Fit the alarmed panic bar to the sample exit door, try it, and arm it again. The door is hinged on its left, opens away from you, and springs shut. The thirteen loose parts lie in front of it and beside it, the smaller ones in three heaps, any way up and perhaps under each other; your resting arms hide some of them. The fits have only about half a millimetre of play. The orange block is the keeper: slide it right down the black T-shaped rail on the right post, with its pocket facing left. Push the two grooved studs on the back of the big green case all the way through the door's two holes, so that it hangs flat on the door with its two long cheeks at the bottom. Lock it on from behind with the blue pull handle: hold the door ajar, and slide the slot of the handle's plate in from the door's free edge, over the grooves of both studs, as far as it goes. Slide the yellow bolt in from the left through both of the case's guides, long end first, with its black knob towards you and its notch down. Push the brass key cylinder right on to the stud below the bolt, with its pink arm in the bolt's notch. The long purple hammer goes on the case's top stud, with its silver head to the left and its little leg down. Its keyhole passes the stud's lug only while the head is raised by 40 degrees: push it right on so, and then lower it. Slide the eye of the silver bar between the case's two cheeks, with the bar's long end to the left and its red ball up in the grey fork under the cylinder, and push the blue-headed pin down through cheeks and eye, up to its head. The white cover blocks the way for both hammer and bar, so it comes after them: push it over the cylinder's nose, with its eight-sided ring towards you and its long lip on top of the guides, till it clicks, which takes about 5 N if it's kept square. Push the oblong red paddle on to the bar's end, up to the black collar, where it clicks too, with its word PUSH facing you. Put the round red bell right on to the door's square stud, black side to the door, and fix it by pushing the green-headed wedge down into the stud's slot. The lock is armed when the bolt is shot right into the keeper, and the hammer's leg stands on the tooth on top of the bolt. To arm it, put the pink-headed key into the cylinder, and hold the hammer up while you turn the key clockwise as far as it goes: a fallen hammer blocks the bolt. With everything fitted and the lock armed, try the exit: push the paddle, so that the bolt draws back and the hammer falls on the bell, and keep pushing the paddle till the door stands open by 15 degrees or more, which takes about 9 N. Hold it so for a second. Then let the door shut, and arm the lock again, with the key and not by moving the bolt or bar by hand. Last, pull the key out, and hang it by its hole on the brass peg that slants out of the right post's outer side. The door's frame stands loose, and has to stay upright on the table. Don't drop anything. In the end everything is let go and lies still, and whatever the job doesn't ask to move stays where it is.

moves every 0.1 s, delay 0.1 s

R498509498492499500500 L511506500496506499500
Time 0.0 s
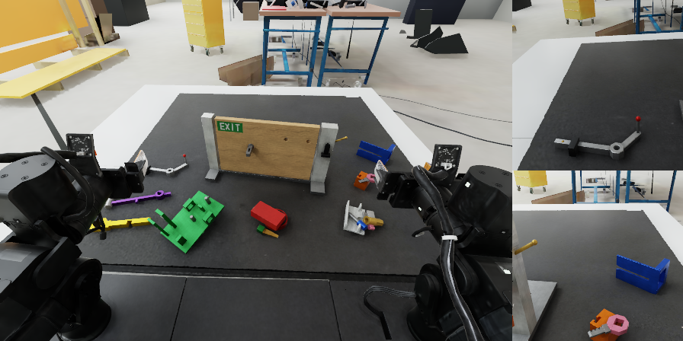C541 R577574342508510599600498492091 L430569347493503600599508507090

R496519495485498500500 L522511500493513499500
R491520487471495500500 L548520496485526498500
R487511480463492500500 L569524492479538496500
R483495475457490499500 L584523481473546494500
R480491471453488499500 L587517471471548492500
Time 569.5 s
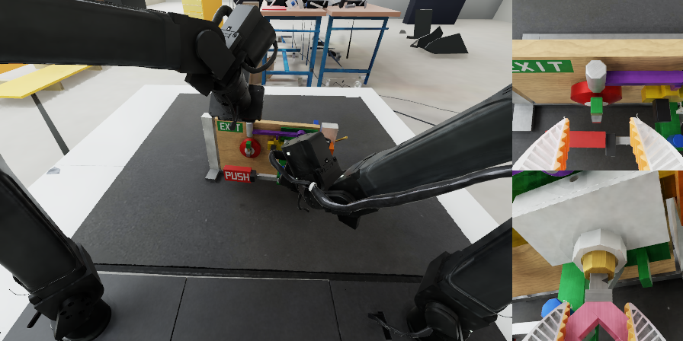C541 R526593361497547588593534485030 L495562372512572569599500483031

L500502500
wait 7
R502502497499501499490
R503503495499502499490
R503503490499503499490
R504504485498503498490
R503503480498502498490
R502503477498501498490
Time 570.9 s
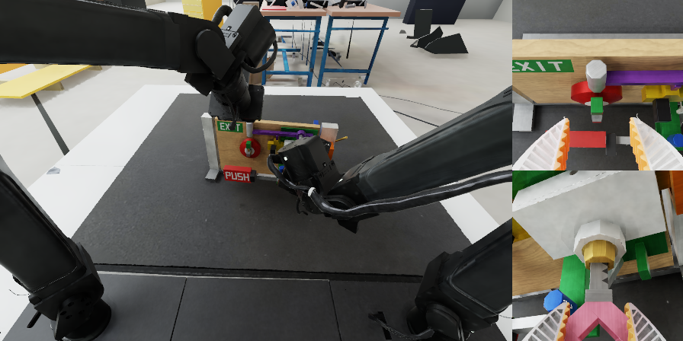C541 R526593359498546589592535484030 L495562372512572569599500483031

R500503481498500498490
R500506485497499498490
R503509490495499496490
R504510493495499496490
R504510494495499496490
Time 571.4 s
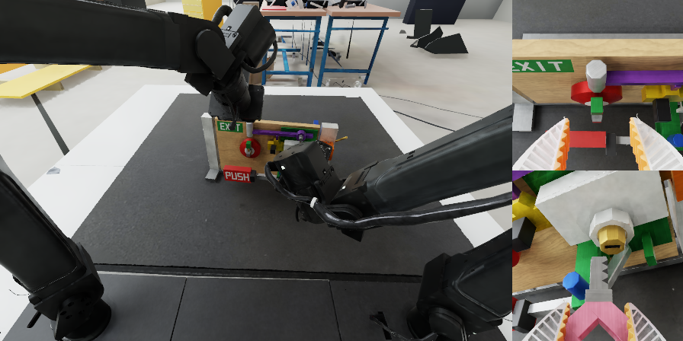C541 R524591354497543590591538485030 L495562372512572569599500483031

R504510494495498496490
R504510494495498496490
R503510494495498495490
R503509495495498496490
R501508496496498497490
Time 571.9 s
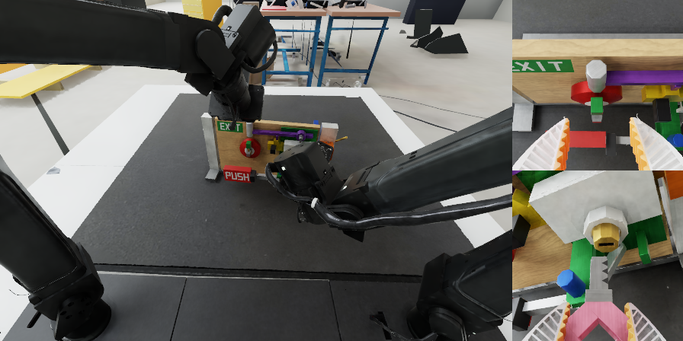C541 R525592354498545590592536484030 L495562372512572569599500483031

R500505497497498498490
R499503499
R498502499
R498500500
hold
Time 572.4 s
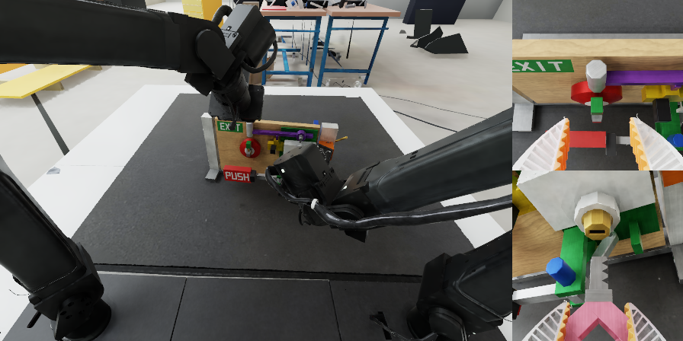C541 R525593352498548588593533484030 L495562372512572569599500483031

hold
hold
R504511493492498502490
R508522484483496503490
R524531466469497512490
R538538450458499519490
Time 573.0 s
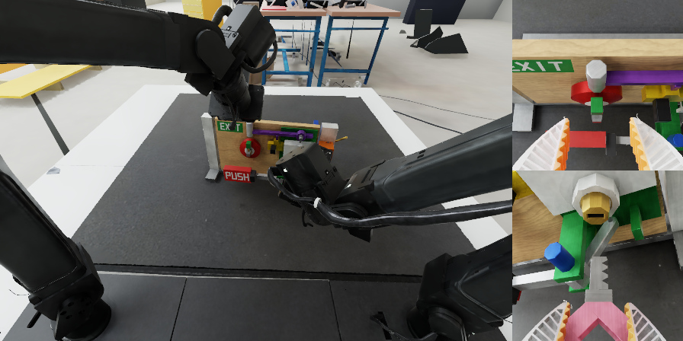C541 R527596349492557582592535484030 L495562372512572569599500483031

R544534437454504528490
R539532428453506533490
R527527431460508532490
R518522438467508530490
R510512455473510522490
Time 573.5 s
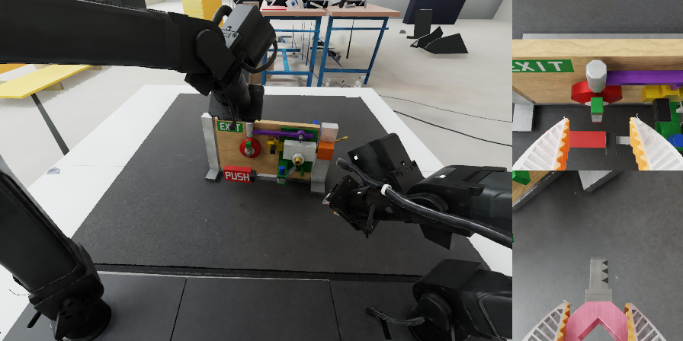C541 R544601332474578556570556455030 L495562372512572569599500483031

R509503471477512515490
R509483494475518508490
R510462513474523505490
R511446534473528504490
R513447540471530503490
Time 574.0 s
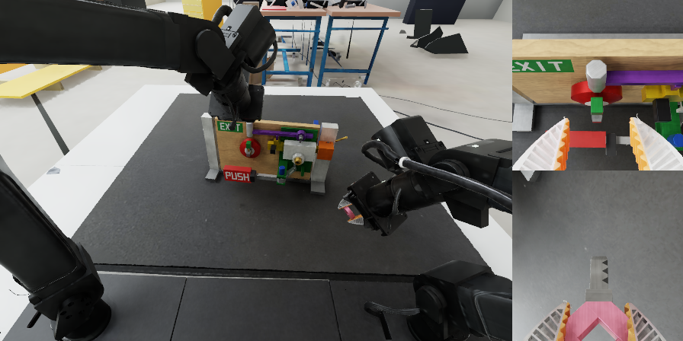C541 R549594330475588541552548429030 L495562372512572569599500483031

R518457543469532503490
R520465543468533503490
R526475544469533503490
R528484543469533503490
R530495540472530503490
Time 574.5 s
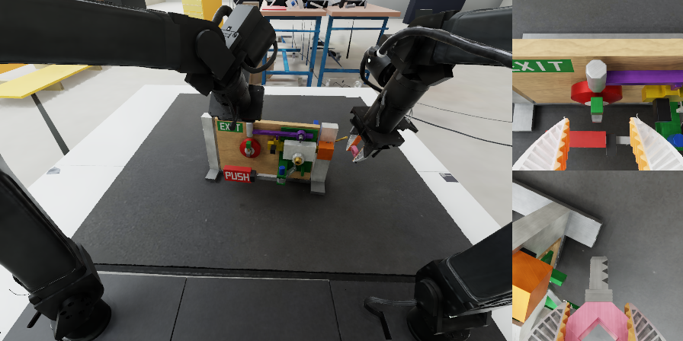C541 R558576360485597519512521403030 L495562372512572569599500483031

R530502538475528504490
R523508529481522504490
R517511524486517503490
R502513512490510503490
R492513507494506502490
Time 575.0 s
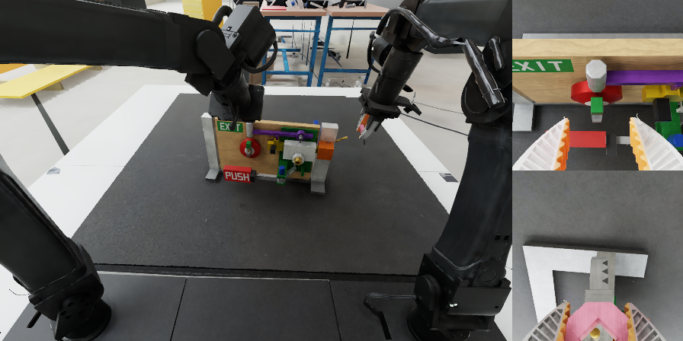C541 R567576377487599509488507401030 L495562372512572569599500483031

R489512500494503502490
R489511498494502502490
R491511498494501502490
R495511498495501502490
R496511498495501502490
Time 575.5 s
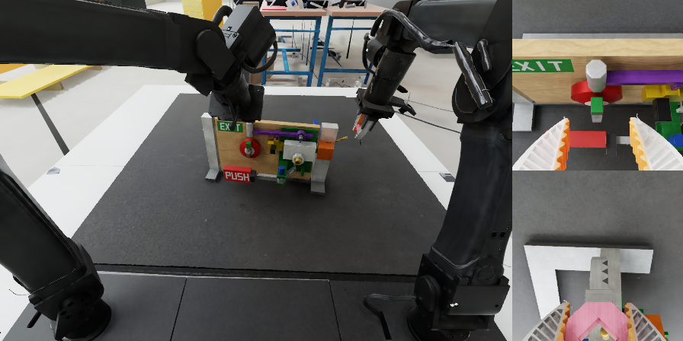C541 R565577378487599508485506401030 L495562372512572569599500483031

R497511498495501502490
R497511498495501502490
R497511498495501502490
R497510498495501502490
R498507498496501501490
R499502498
R499499498
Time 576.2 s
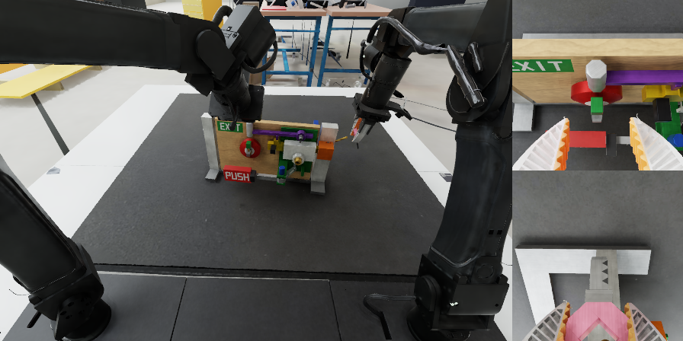C541 R564580378485599504484502401030 L495562372512572569599500483031

R500498498
R500498498
R500498499
R500498500
R500498501
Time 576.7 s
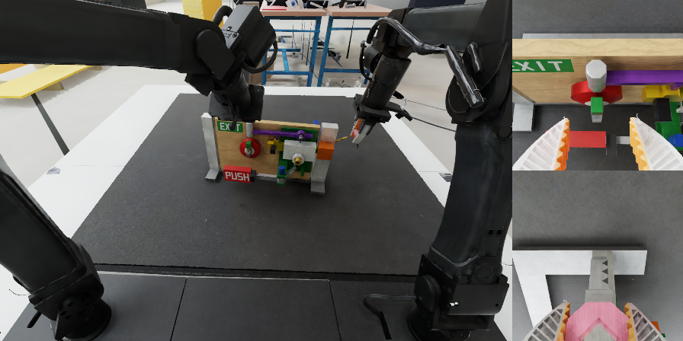C541 R564580377485599503484500401030 L495562372512572569599500483031

R500498501
hold
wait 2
R499500501
R498500501
R497501501
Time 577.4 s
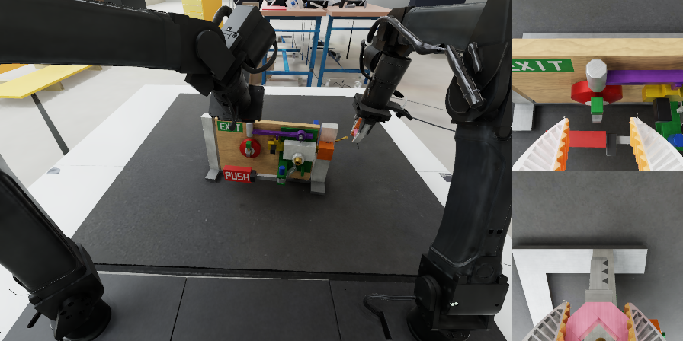C541 R564580377485599503484501401030 L495562372512572569599500483031

R496503502500501500490
R495504502
R495504502
R496505502499501500490
R497505502
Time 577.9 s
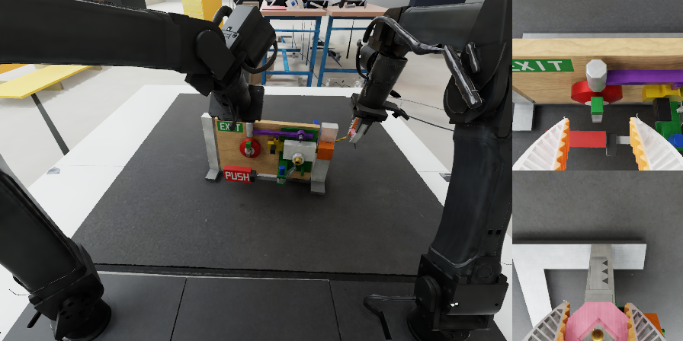C541 R562580377485599503484500401030 L495562372512572569599500483031

R499505503
R500502502
R500501502
R500501502
R500501502
R500501502
R500501502
R500501502
R500501502
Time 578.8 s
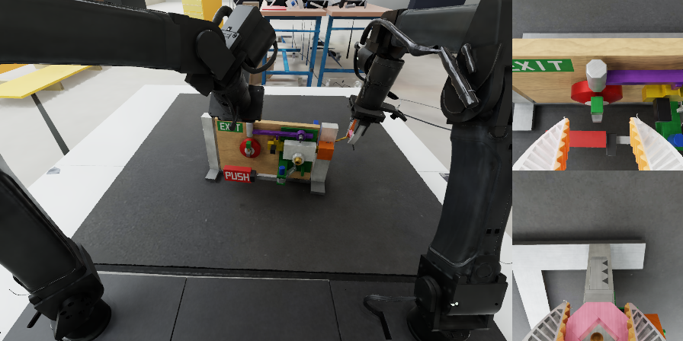C541 R561581377485599502483499401030 L495562372512572569599500483031

R500501502
R500500502
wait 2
R500500502
R499501503
R497502503
R496502503
R495502502
R496502502
R496502502501501501490
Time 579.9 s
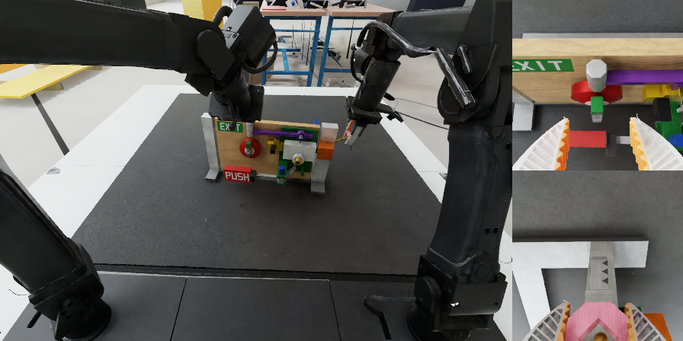C541 R560582378485599502484500401030 L495562372512572569599500483031

R496503502
R494503502501500502490
R492504502502499503490
R492504503502499505490
R492505502502499506490
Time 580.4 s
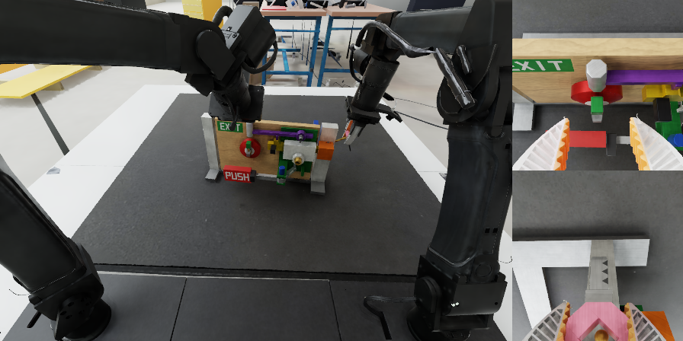C541 R559582378485599502483499401030 L495562372512572569599500483031

R492504502502499507490
R493504502502499508490
R496503501502500508490
R497503500502500507490
R498503499502500506490
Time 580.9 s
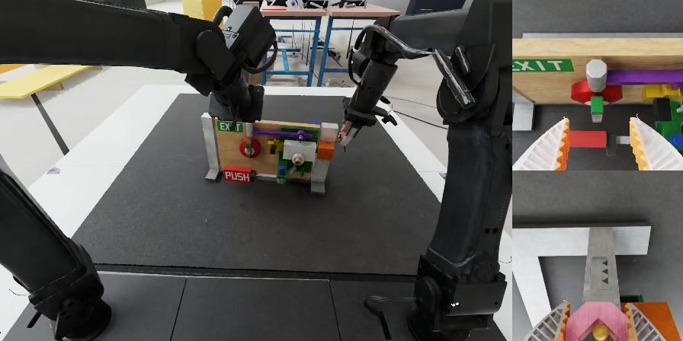C541 R556584379478598503483499401030 L495562372512572569599500483031

R501502498502500504490
R502500498501500503490
R503499497
R503498496
R503498496
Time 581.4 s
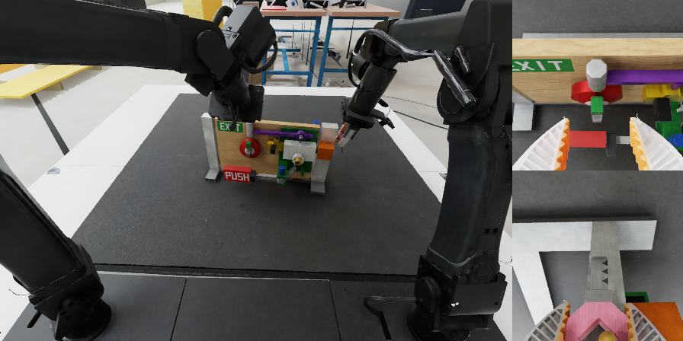C541 R556585379476597504483500401030 L495562372512572569599500483031

R503498496
R503498496
R503497497
R503496498
R503495499
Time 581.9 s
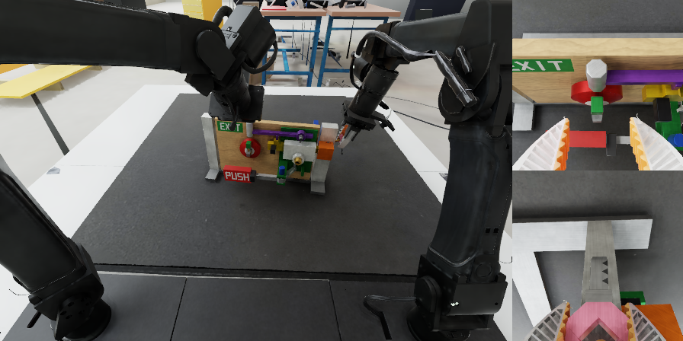C541 R556585379474596503483498401030 L495562372512572569599500483031

R502496499
R501497500
hold
hold
hold
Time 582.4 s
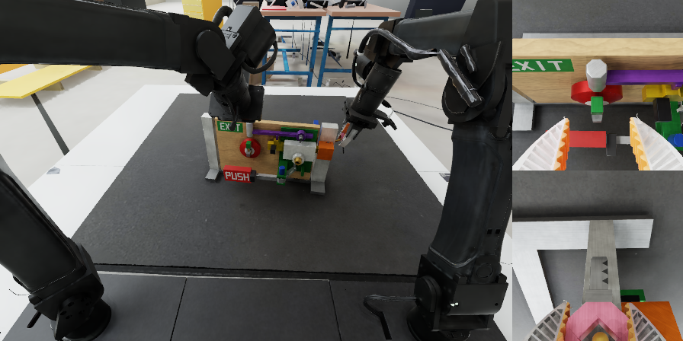C541 R556584379474596504483499401030 L495562372512572569599500483031

R497500502501499503490
R494499504503498506490
R493500504504498510490
R492500504504499513490
R493500503504500514490
R493500503503500514490
R495501502502500510490
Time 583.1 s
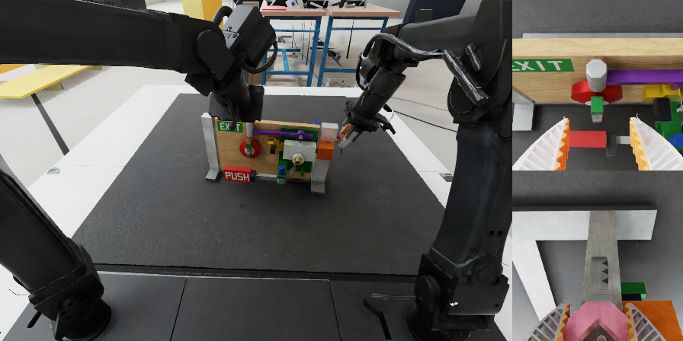C541 R556585379464593506484500401030 L495562372512572569599500483031

R497501501501500507490
R498501501501500504490
R499501501501500503490
hold
hold
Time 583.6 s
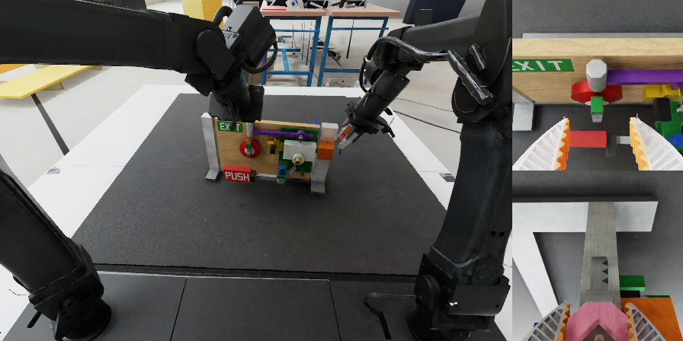C541 R555585378460592507484501401030 L495562372512572569599500483031

hold
R500500501500500501527
R500499501500500499527
R500499501500500499520
hold
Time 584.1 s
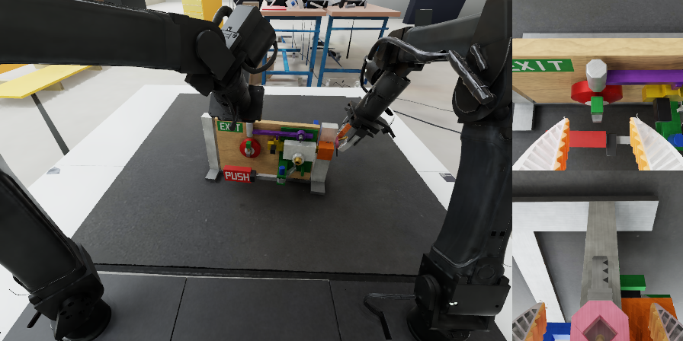C541 R556585379460591507484501401055 L495562372512572569599500483031

hold
hold
R501495495498500499500
R502492490496499499500
R506482487495499500500
R510472486494499500500
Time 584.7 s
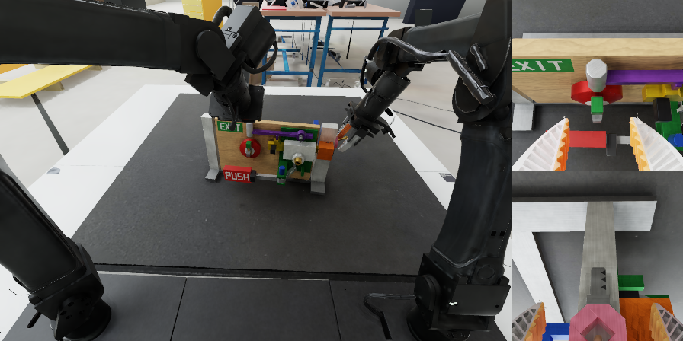C541 R556585378460591506484500401056 L495562372512572569599500483031

R514465491497500500500
R514465492498500500500
R509476494498500500500
R505485497499500499500
R502493497
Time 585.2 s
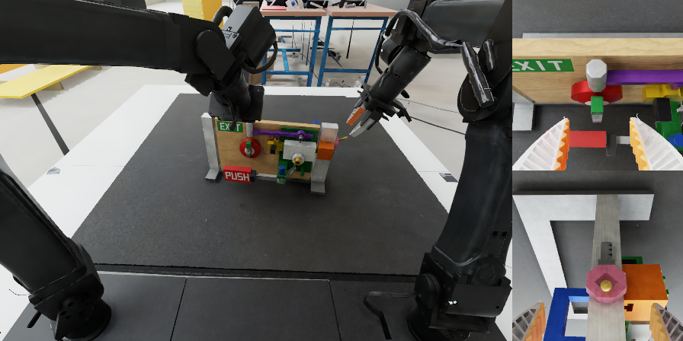C541 R560573379460591509483503401056 L495562372512572569599500483031

R501497496
R501498496
R501498497
R501498497
R501498497
R501500497
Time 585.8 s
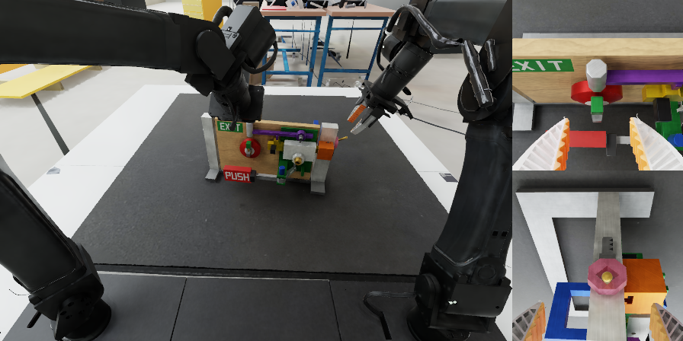C541 R561572378460591510483503401056 L495563372512572569599500483031

R501503497497500500500
R500504498
R500504500
R500504501
R501504502
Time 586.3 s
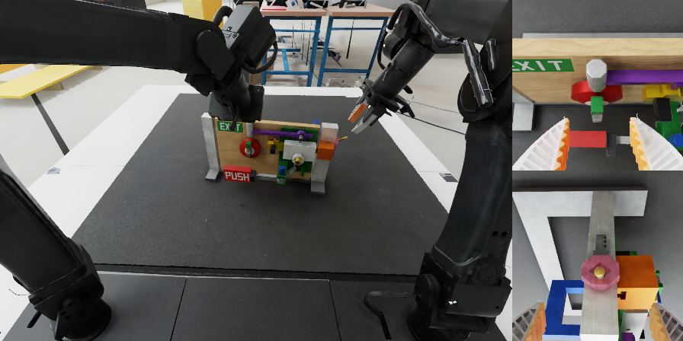C541 R560571377460591508483502401056 L495563372512572569599500483031

R501504501
R500502501
hold
hold
hold
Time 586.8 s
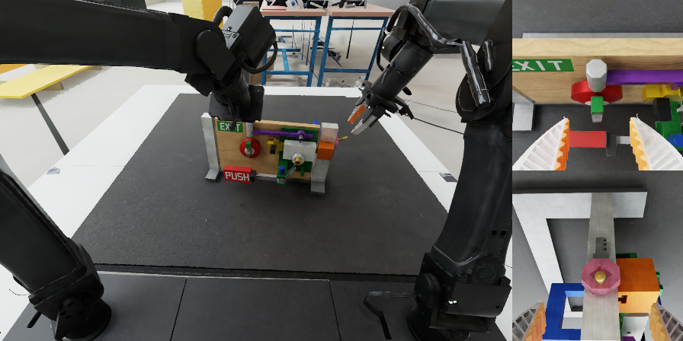C541 R561572378460591507483501401056 L495563372512572569599500483031

hold
hold
hold
hold
hold
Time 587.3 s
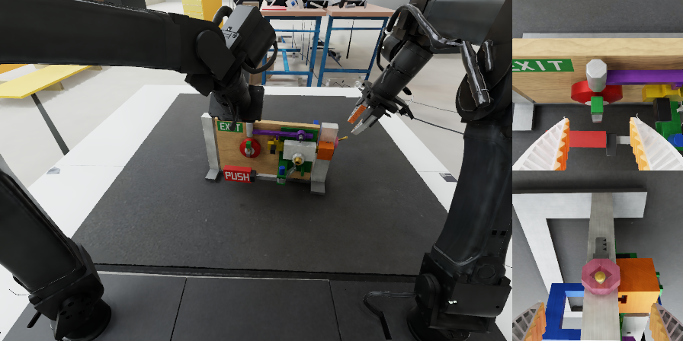C541 R561572378460591507483501401056 L495563372512572569599500483031

hold
hold
hold
hold
hold
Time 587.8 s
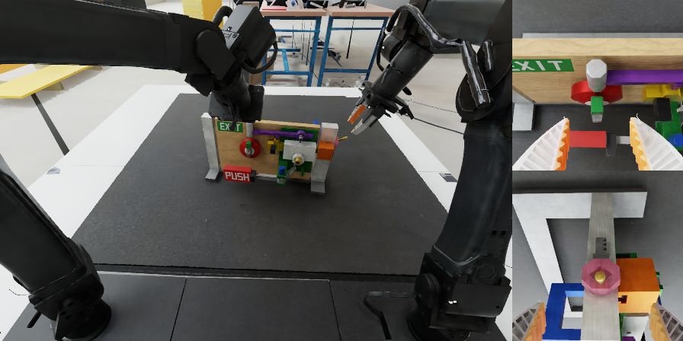C541 R561572378460591507483501401056 L495563372512572569599500483031

done
